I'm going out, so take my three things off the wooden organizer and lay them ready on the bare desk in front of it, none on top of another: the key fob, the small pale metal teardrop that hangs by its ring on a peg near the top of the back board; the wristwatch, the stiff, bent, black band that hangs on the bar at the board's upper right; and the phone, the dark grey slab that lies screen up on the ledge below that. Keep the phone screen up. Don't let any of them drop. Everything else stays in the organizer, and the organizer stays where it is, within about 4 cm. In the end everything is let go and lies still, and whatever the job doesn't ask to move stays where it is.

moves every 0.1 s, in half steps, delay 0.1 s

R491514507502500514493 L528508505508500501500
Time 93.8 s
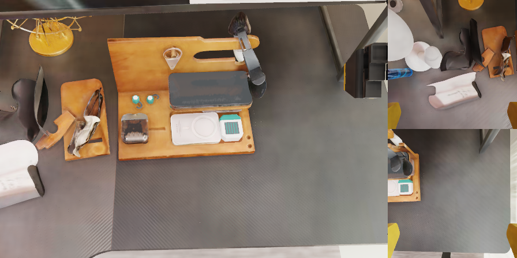C564 R576611327497588547600501505094 L420612319499589546600499504094

R481528512503502530493 L557516508516502500500
R479526510503502530500 L554512502514498500500
R471522509506502539492 L557506498518494498500
R466522512509502545492 L560508505522492500500
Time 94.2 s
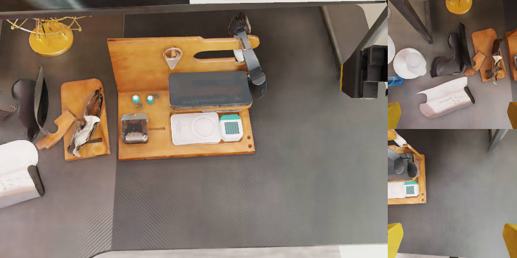C564 R575616329489588547599511504085 L428616321501586551600499499094

R469518507506502539500 L548510501516492500500
R463518506505502543493 L546512499518488498500
R463518510509502547493 L554512506522488498500
R469514507506502541500 L544510501518488500500
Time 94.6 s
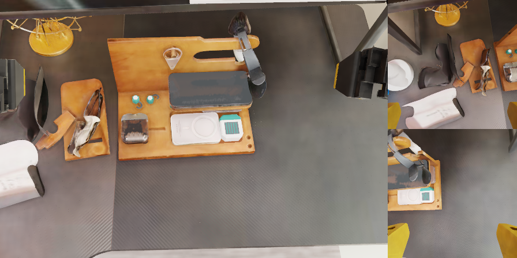C564 R572622332474583549596528504075 L440618323503580560600499497094

R465514506505502543493 L544510501518486500500
R462514512509502547493 L549510507522486498500
R467514506504502541500 L540506504518488498500
R465514504503502545492 L538508504520486498500
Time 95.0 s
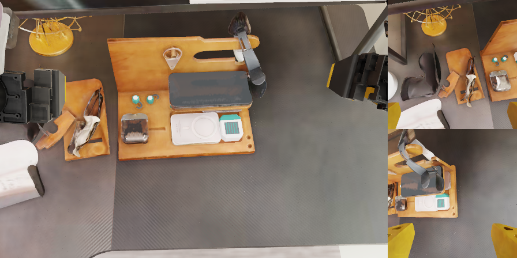C564 R569627334459575552589546503066 L451622324504574567600499496094

R465514510507502549492 L547508507524488499500
R469512505503502543500 L540506504520488500500
R466512502503502547493 L538508504520488500500
R465514510505502549493 L547508511524488499500
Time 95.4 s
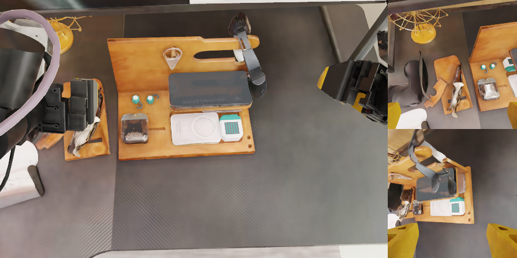C564 R565632336447565555579561504057 L461624325504567574600499495094

R470512503501502542500 L539512508518488500500
R468512500499500546492 L539518508518488502500
R469516507500500550492 L549516513522488500500
R472516501497500544500 L539514510518490502500
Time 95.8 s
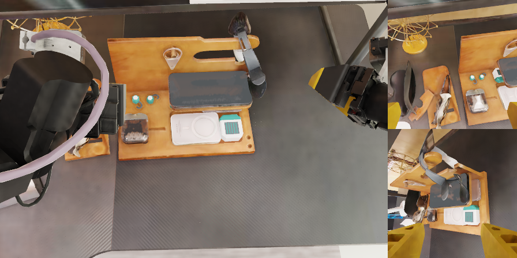C564 R562636339437551558567574507046 L471627327505559581600499495094

R470520499493500547494 L539520510518488502500
R471520505495500550494 L549518515522488500500
R474518499491500543500 L537516512518490502500
R471524493485498547494 L534524516516488504500
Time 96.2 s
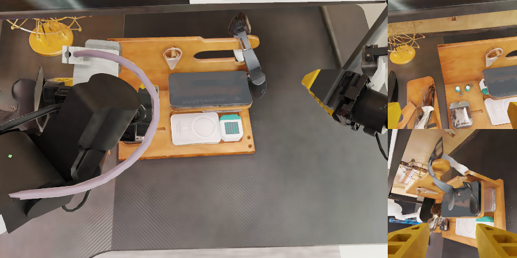C564 R559639342430536562553584511039 L482630329505550586600499495094

R470522499489498547494 L542520525522488502500
R474520495485496541500 L532518518516490502500
R471528489475494542495 L528530523513488507486
R472520495484494538495 L534526534518486504486
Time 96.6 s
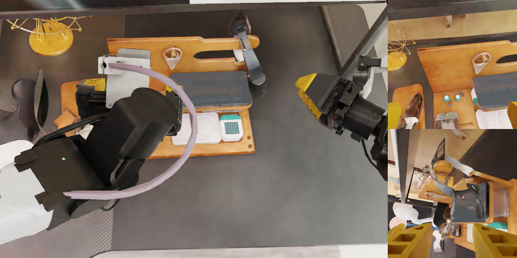C564 R557643343426522563538592513032 L490634333503543590600499497091

R474518495484496532500 L527522527513488506493
R477524491478496532500 L525524527511488507487
R481518494481496528500 L527510533516488502487
R482518496483496526500 L530510536516490502494
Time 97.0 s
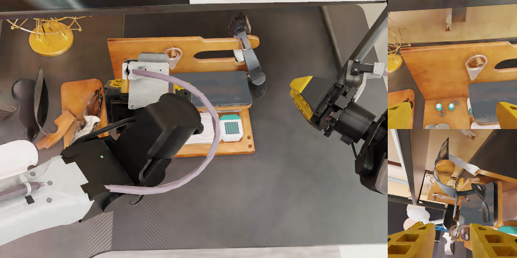C564 R555644344423512563527595515029 L495640339498537593600499502072

R485516494482496520500 L521500524510492503500
R485514492482496516495 L520490522510494503488
R489508495491496511495 L521482524512494499488
R489508495493496509500 L521488524512494499494
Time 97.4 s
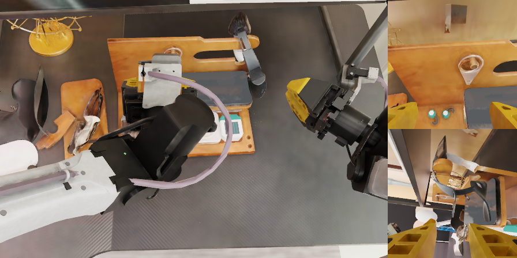C564 R554646344423508563519598511025 L499644343495534594600501505060

R489510495491496509500 L518492520510494501500
R489508495493496507500 L514490518508494501500
R490506495495496508500 L514486516508494499500
R490506495495496508500 L514486516510494499500
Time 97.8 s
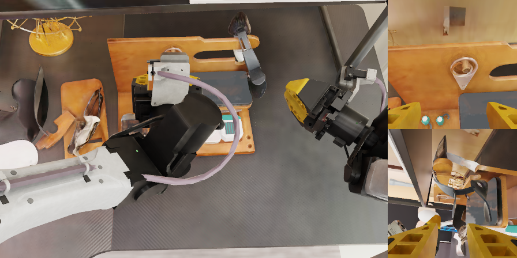C564 R553647344422506563517598511024 L501646346494532595600501506057

R490508495493496507500 L516486518510494499500
R490508495493496505500 L513488513508494501500
R492504497496496504500 L509484511506496499500
R496502498 L507480507506496499500
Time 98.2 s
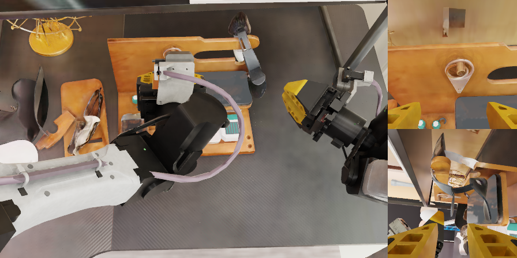C564 R553648344422506562514599509024 L502647347492530595600502507057

L507478507506496497500
L507480507506496499500
L508482505506496499500
L506486503
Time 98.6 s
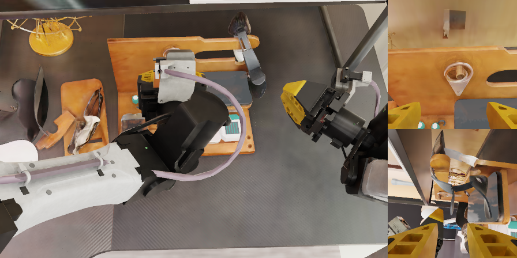C564 R552648344421506561513599508024 L503646348492529595600501508057

L504490500
L502496500
hold
hold
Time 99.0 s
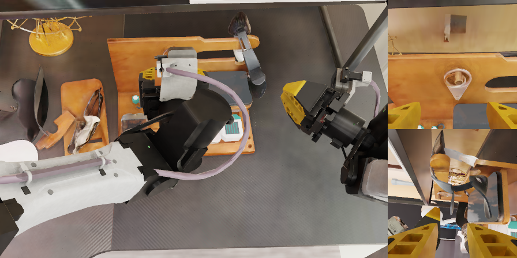C564 R552648344421506561513599508024 L503645348490527596600501510057

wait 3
R478500514 L502504520
R457500527 L502510538
R451502539 L502516553
R462496550500508500500 L495520560
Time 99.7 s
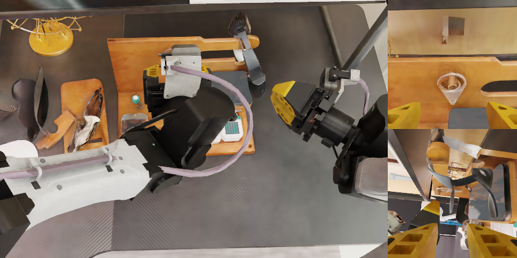C564 R546649344418506557513599508024 L505645351490526596599500510057

R478488554504512498500 L496518554
R484486551506512499500 L497514544496506500500
R496486540506512499500 L499510528496506500493
R502486532504510498500 L500506516496506500493
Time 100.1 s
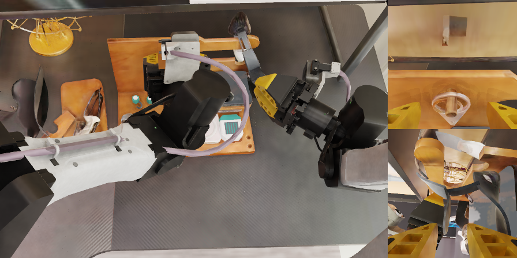C564 R540650348418506557513599507024 L504647359489526596599501511055

R507486525504508498495 L501504510498504500490
R508484523504508498495 L499504508498504498493
R508486521504506500500 L499506508
R506486521504506500500 L497506508
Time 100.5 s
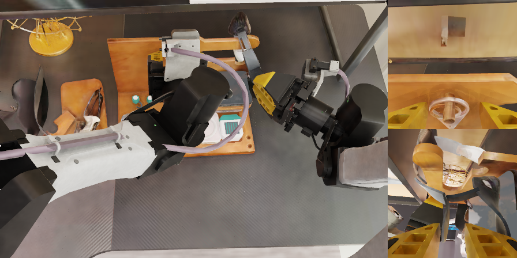C564 R540650349419507559513599507020 L504647359490526596600501510044

R504488517 L497506506
R503494510 L498504504
R502496504502502500480 L500504502498502500480
R502498502502500500480 L500502500500500500480
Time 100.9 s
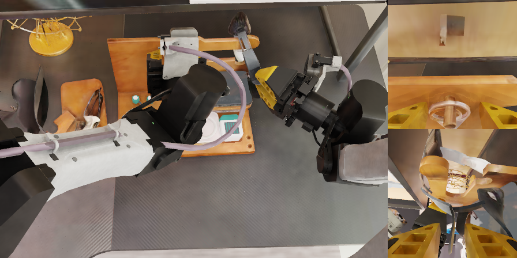C564 R541649351421506561513599508012 L504648360492527596600500509039

L498502500500500500491
L498502500500500502492
L498502500500500502492
L498502498500500502492
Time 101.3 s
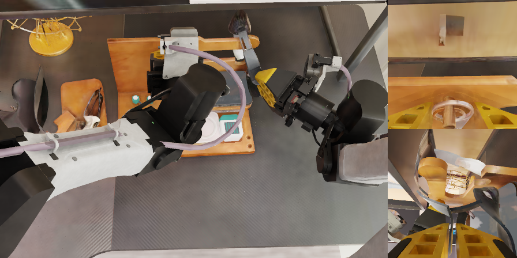C564 R541649352421506561513599508004 L504648360492527596600500508034

R500484500 L499500492
R500472500 L500498484
R516468502500506498497 L502498468
R532462502504514498497 L501498452
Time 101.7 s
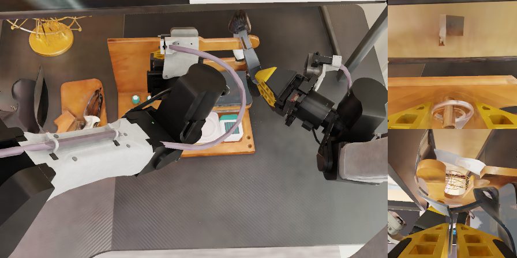C564 R541649352421507561513599505004 L504648360492527596600500508034

R550468505508522499497 L501500434496498500490
R566482507506532499497 L504500424492500499490
R570494504500534498497 L505508422478498496490
R569500498498536498497 L500504428471496489490
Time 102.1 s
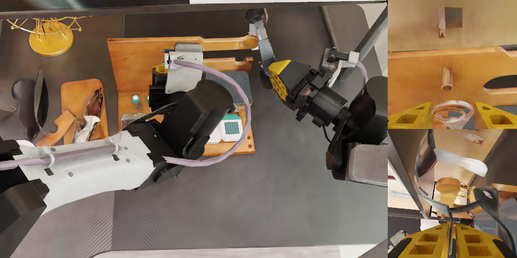C564 R547644354427505568514599508004 L505652352492533594600507506034

R557504474499528488497 L503486434470492477490
R546512451501522476497 L513488437469492472490
R534510425508512461497 L523496436465494470490
R526506414516506449497 L527492437465494468490
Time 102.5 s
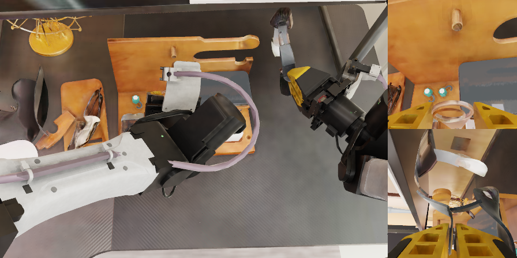C564 R556645350437512577519598501004 L502657340487554583599513507034

R522508410519500442497 L529488439465492468490
R518510411521498440497 L527490439465492470490
R513508439519496452497 L527484457479494474490
R510510447519496456497 L524488460481494476490
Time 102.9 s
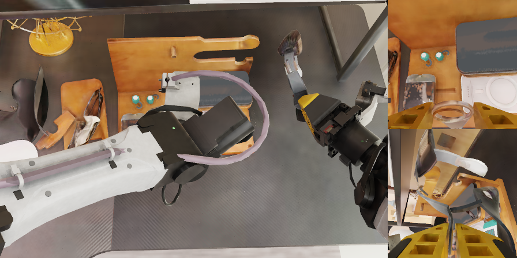C564 R559645337443524579541591502004 L504659330488572569599509508034

R512520449510498463497 L519490460480496482490
R512518447510498465497 L517490460479496486490
R509516455511498469497 L518490466483498486490
R505518470509498477497 L518490468485498488490
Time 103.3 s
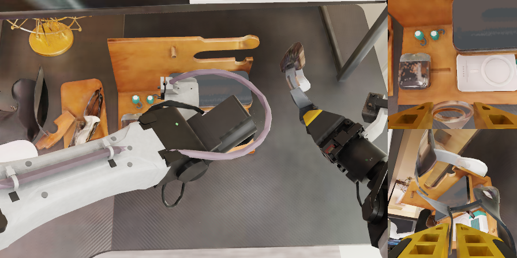C564 R561645329447530579556583507004 L505660325491580559600505509034

R502520482504498486497 L513494469485498490490
R501524488499500492497 L513492471487498491490
R501522488 L513494473489498493490
R501522488 L511496473489498493490
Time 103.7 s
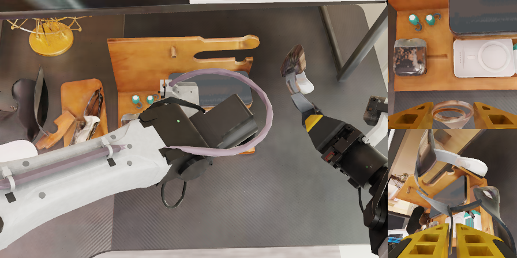C564 R561644328448530580562578510004 L506661321493585552600503509034

R499520488 L511496473489496495490
R501516490 L511496475490496495490
R501510494 L512494483494498495490
R500504496 L509494489
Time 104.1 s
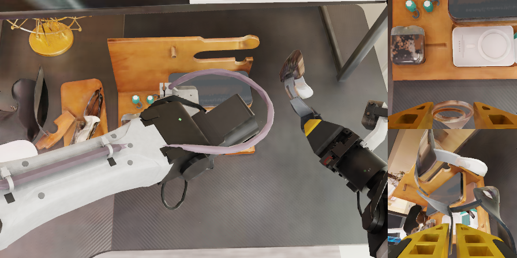C564 R561647327449532580563578509004 L506661318494588546600501509034

L505494490
L505494492
L503494492
L505494494
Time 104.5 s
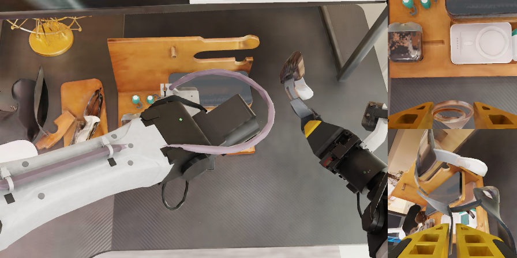C564 R561647326449532580563577509004 L507661318495589545600501509034

L502496496
L500496500
hold
hold
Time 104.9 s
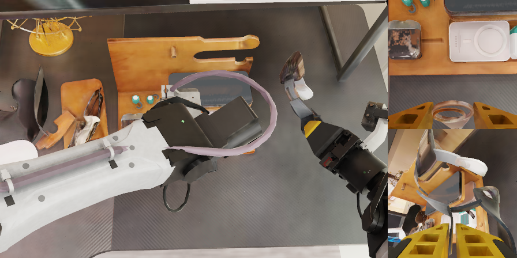C564 R561647326449532580563577509004 L508661317495589545600500510034

R498504498503496492497 L503512490486500498490
R496508496504492484497 L506526479468500496490
R497510494507490477497 L513540469454500495490
R498506496511488471497 L516550466449498492490
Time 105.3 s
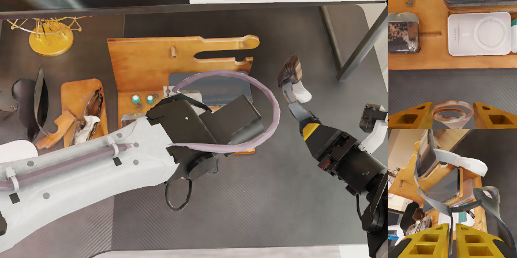C564 R561649325449534579565576509004 L508662315495592538600502509034

R500502498516488468497 L516550466445498490490
R500500498516488466497 L516548464445498488490
R500500498516488464497 L516548462445500488490
R500500500514490463497 L516550462445500488490
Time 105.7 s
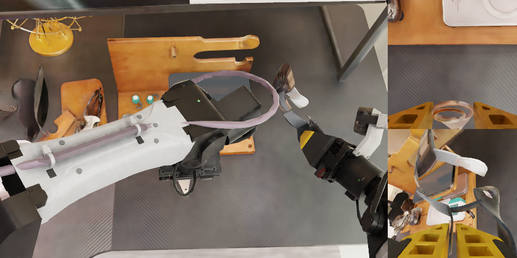C564 R560651323449539577573566515004 L510669309496599512599503511034

R500498502514488463497 L514562467451502489490
R498498502514488463497 L513572473457502487490
R500496502516488464497 L508566479469504489490
R500492504516488464497 L504558484477504491490
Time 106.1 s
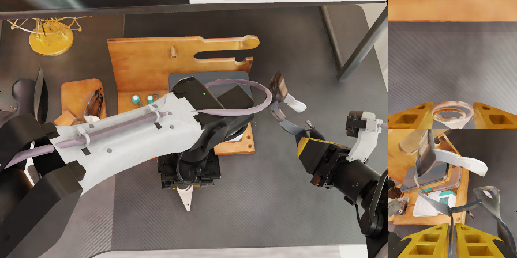C564 R560654322452544576582553521004 L511679305498599490599503512034

R500496502516488466497 L498546486485504494490
R498498502514488465497 L491540489488502497490
R498498500514488465497 L487530491490502499490
R498502500512488465497 L487522493492502499490
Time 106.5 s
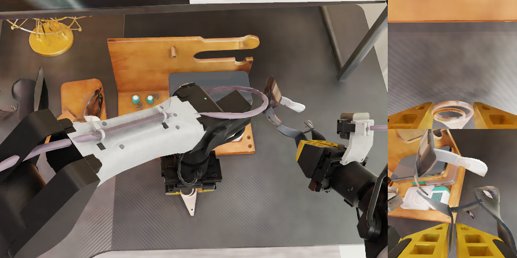C564 R559655321454547576588538529004 L513684304501599485599501511034

R500502500512488465497 L487518493492502499514
R498504498512488467497 L487518493492502501506
R498504498512488467497 L487518493492502501515
R496508496510488467497 L489518495492502499510
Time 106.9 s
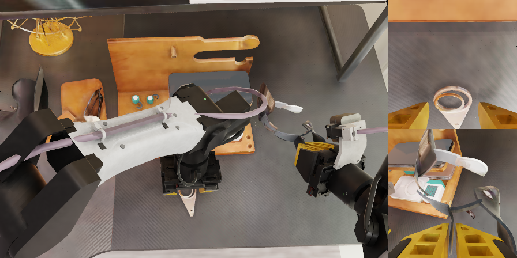C564 R559656320458550576591522536004 L513684304501599485599500511044

R487512493507484471497 L489484495494502499507
R479514492507482475497 L494450495
R481512494506484483497 L502442500
R469512491506480487497 L501420508507502493500
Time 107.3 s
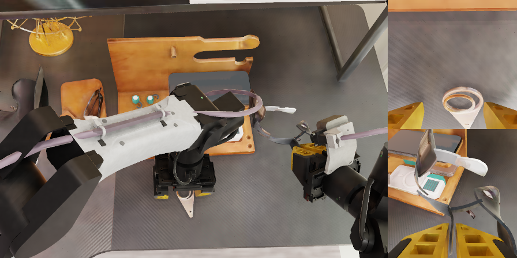C564 R556657318458552575589508544004 L510684302498598480599504510052

R455512489505474489497 L491402511511504491500
R459508491505478492497 L491408513513502489500
R456506493505476494497 L476414517520506486509
R451506491504474498497 L454424513521508490509
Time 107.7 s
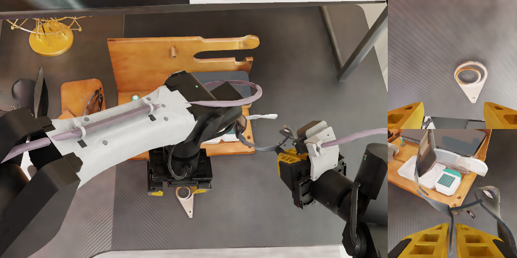C564 R550659316452553570583503555004 L507676302499598480599503510054

R441510487502468498497 L431432506521510494505
R435512485500466500497 L421438507523510496507
R431510484500466502497 L415444507522512498507
R432510482502464504497 L415446507524514499500
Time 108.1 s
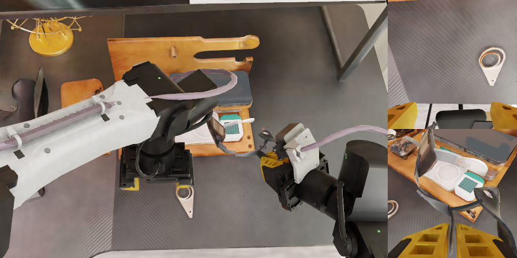C564 R541660314442553562574501568004 L497668301501599485600500507065

R449508484500474504497 L439458509520512500500
R450508482500474504497 L439458509520512500507
R441506483500470504497 L431460506520512500507
R432506480500464504497 L415452505522512500500
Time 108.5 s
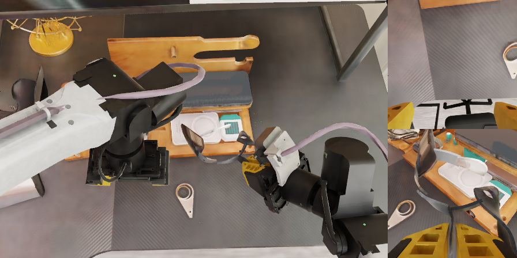C564 R533662312434552554563501577004 L486663301501600491600499502072

R448504482500472502497 L437456507522512500500
R447496486504472504497 L435458505520512500508
R441492489506470505497 L426462500518514502508
R431496484504464504497 L413458501520514502500
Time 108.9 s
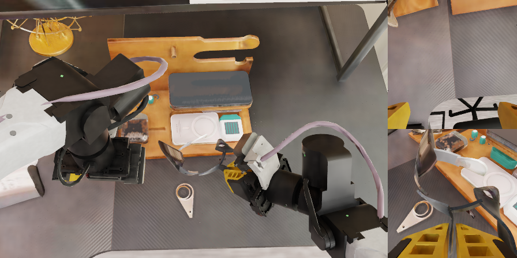C564 R525665309427553543552502586004 L476658301504600499600496498079

R447492490502472504497 L436462501520512504500
R444484496505472507497 L434464497518514504507
R434472501511470509497 L424464496517514506507
R424478496509464509497 L410460494517514506500
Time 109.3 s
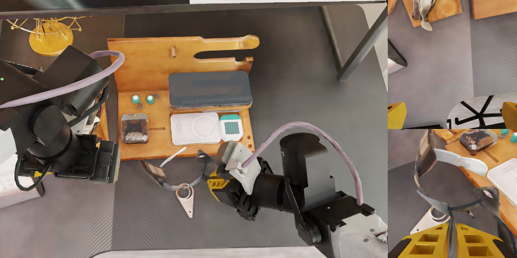C564 R518669306422554531539504592004 L465653302505600506600496494085

R442480496505472507497 L434464497518512504500
R442480496505472507497 L436468495515514506508
R434480497507468509497 L428468492515516506508
R424484494507464509497 L415462491517516506500
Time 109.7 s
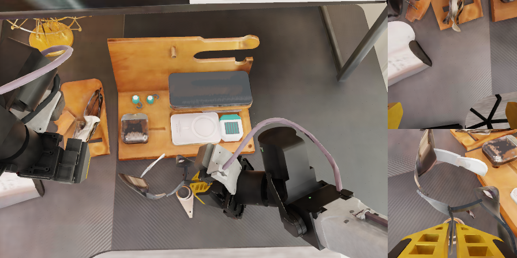C564 R510670304418554519526504597004 L454648302505599513600496491092

R440482495505472509497 L439468491514516504500
R438494493507470509497 L469480493508514503500
R434504495507470511497 L491490493504512502500
R444506494505474509497 L497492494504508502500
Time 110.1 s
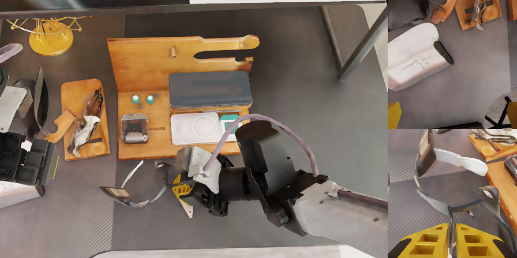C564 R502672302415553508512503599004 L445645301504598518599498487093

R456512495503480506497 L499492494
R462512500503484508497 L499492494
R464514502503486506497 L497492494
R470514499501488506497 L499494494
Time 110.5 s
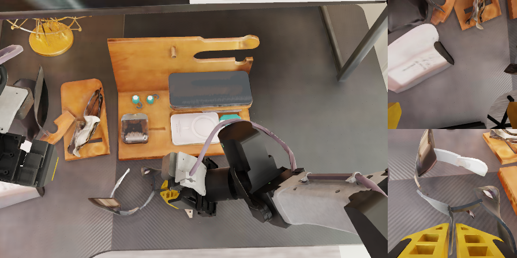C564 R498677301415552502504503600004 L444644301504598518599499484093

R470506501503488506497 L498496496
R474504501503490506497
R476502501503492506497
R480502502503492506497
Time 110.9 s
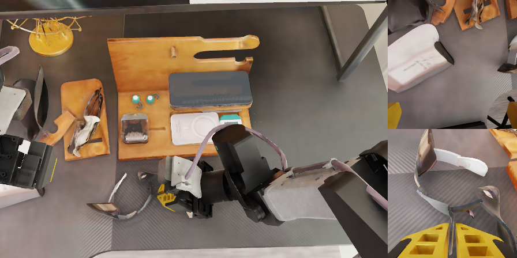C564 R496680301414552500502503600004 L444644301504598520599499484093

R482508500502494504497
R484510498500494504497
R486510498
R488508497
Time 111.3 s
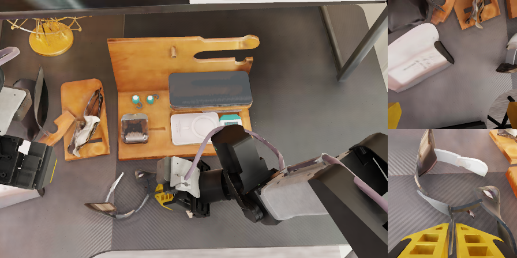C564 R495681302413549499500501600004 L444644301504598519599499484093

R490508497
R490508497
R490508497
R490508497
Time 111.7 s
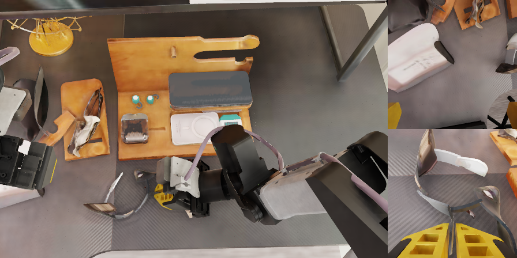C564 R495681302413549499499501600004 L444644301504598520599499484093

R494508497
R494508497
R494508497
R494508497
R494508497
R494508497
R494508497
R494508497
R494508497
R494508497
R496506498
R496502498
R494502497498500498514
R494502497498500498514
R496502498498500498510
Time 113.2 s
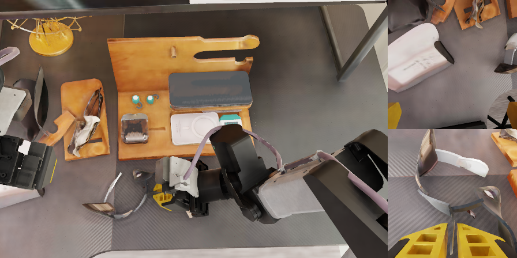C564 R494681301413549498498501600011 L444644301504598519599499484093

R498498504
R497498506
R497496506
R506472505
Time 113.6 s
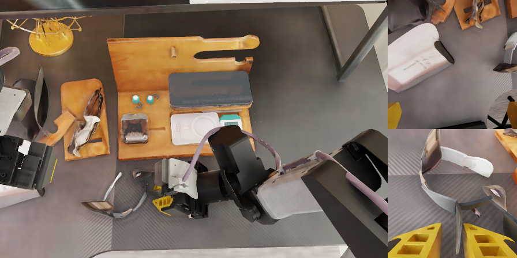C564 R494682301413549497498502600016 L444644301504598520599499484094

R515450506
R521426514506504505500
R519414526511508507500
R518424534511518505511
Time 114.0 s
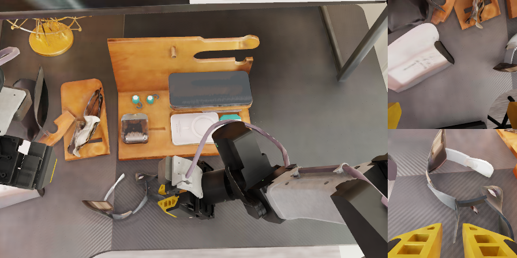C564 R497677299415553496500507600016 L444644301504598520599499484094

R517434542512528503511
R521448551506540499513
R526460555500550496508
R530468558499556494511
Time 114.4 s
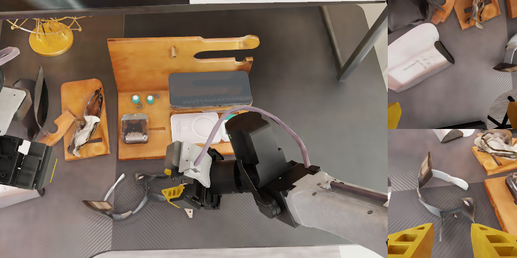C564 R499667305415551509511501599032 L444644301504598520599499484094

R534472558497560494508
R534474556495560493511
R536474556495562493508
R530470558497560494511
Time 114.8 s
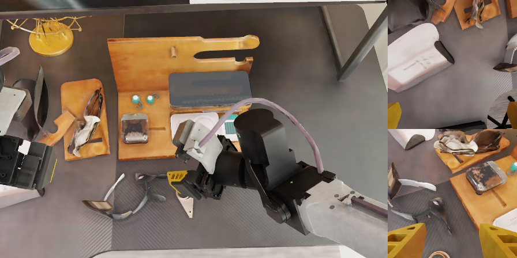C564 R504663313422555531538501593047 L444644301504598520599499484094

R527462565503562494508
R522458571504562496511
R524460573504562496508
R522464575504562496511
